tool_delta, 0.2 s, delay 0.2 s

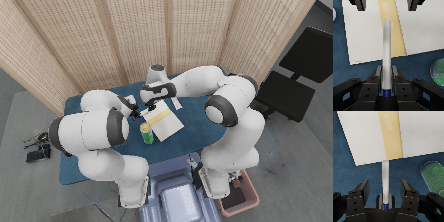R -136 941 592, -24 96 -11, 41 0 -91, 44. L -211 998 558, 38 91 16, 41 -1 -91, 13. Camera 1126, -1 86 51, 100 2 0

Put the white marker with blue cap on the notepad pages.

R501501521500500500501 L500501500500500500487
